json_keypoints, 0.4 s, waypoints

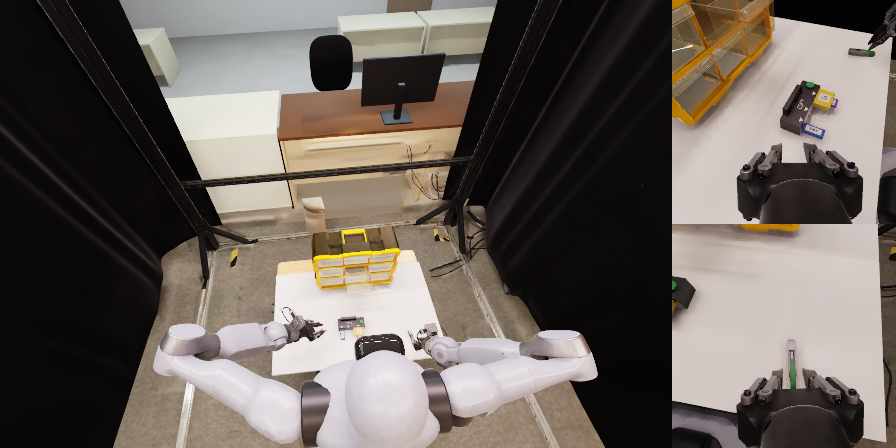R 285 -285 40, 41 8 -91, 18 -98 0, 29. L 364 130 93, 29 -61 -74, -90 -43 0, 31. Camera -80 74 1383, 63 -3 -78, -9 -100 -3
{"right": {"points": [235.5, -294.3, 149.4, 280.5, -260.6, 40.5, 289.5, -308.9, 40.4]}, "left": {"points": [329.6, 202.4, 182.7, 340.8, 118.9, 93.5, 387.0, 140.7, 93.5]}}

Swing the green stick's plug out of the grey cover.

{"right": {"points": [245.3, -292.9, 125.3, 291.2, -264.2, 16.3, 298.5, -303.3, 16.4]}, "left": {"points": [329.5, 202.4, 182.6, 340.4, 118.7, 93.5, 387.1, 140.8, 93.5]}}
